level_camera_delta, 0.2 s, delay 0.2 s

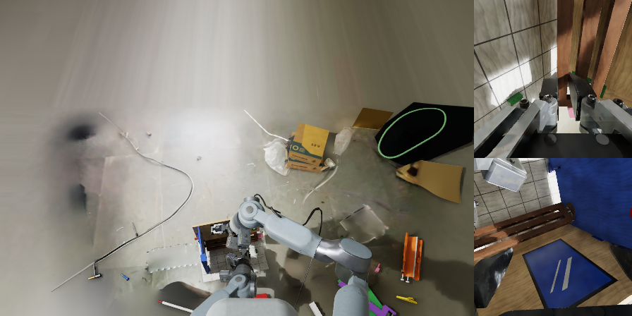R -83 1367 405, -41 91 2, -91 -41 -1, 101. L 23 1501 412, 11 63 77, -13 -76 64, 12. Camera 1564, -1 87 50, 100 2 0

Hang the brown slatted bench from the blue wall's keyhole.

R500500500500500500500 L497500500500500500488
